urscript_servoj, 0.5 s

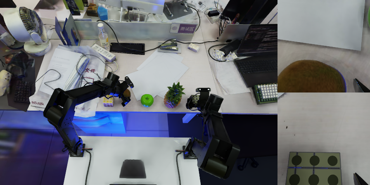R joints -23 63 24 -6 -17 -17, 287 -368 53, 70 1 -72, 1 -100 0, 87. L joints -29 101 57 -15 16 26, 331 60 28, 27 -48 -83, -86 -51 2, 87. Camera -111 -12 911, 46 -1 -89, 1 -100 2
servoj([-0.4071, 1.1032, 0.4153, -0.1080, -0.2947, -0.2894]) # right
rq_move(1) # right
servoj([-0.5060, 1.7572, 1.0028, -0.2592, 0.2744, 0.4513]) # left
rq_move(2) # left

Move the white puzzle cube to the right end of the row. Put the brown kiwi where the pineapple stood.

servoj([-0.4964, 0.8504, 0.6092, -0.5903, -0.3542, -0.3618]) # right
servoj([-0.4639, 1.5564, 1.1144, -0.5751, 0.2959, 0.4859]) # left
rq_move(0) # left
